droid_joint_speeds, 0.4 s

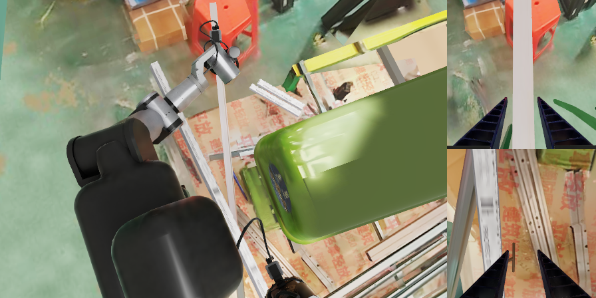R joints -24 -81 44 -129 -65 68 -129, 230 -282 108, -1 14 -99, 100 6 0, 44. L joints -22 26 21 -71 -5 74 34, 371 564 38, 17 50 -85, 95 -31 0, 47. Camera 156 15 1157, 8 18 -98, 92 -40 0

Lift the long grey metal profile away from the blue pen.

[0.00, 0.00, 0.00, 0.00, 0.00, 0.00, 0.00, 0.57, 0.00, -0.01, -0.01, 0.04, -0.01, -0.04, -0.02, 1.00]
